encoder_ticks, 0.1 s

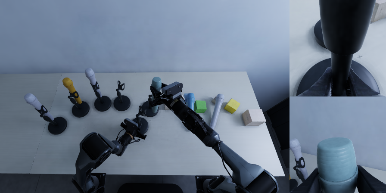R joints 37 85 -66 -28 -3 40, 386 -25 366, 79 58 -19, 55 -81 -20, 44. L joints -42 117 -27 -12 -55 0, 325 71 47, 77 -42 -48, -48 -88 0, 16. Camera 4 1 967, 48 4 -87, 2 -100 -3
2472,3011,1299,1725,2016,2498,44,1572,3378,1736,1907,1424,2044,16

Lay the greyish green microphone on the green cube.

2446,2991,1330,1745,2085,2489,0,1574,3349,1742,1913,1440,2046,0
